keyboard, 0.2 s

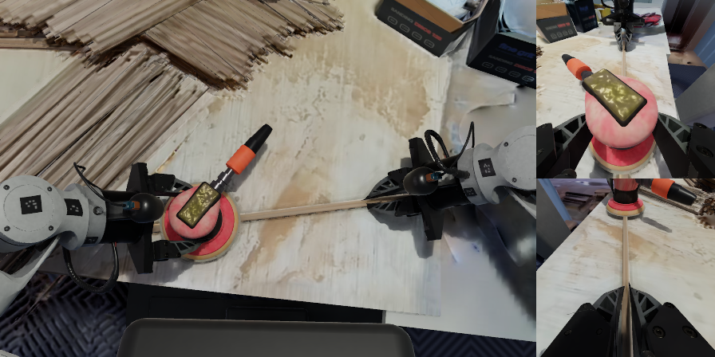R 157 805 139, -70 71 -8, -12 0 99, 11. L -98 762 109, 75 66 9, 12 0 -99, 64. Camera 815, 0 98 21, 100 0 0

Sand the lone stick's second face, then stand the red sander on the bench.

R> x11 L> a14 f1 s1 x41
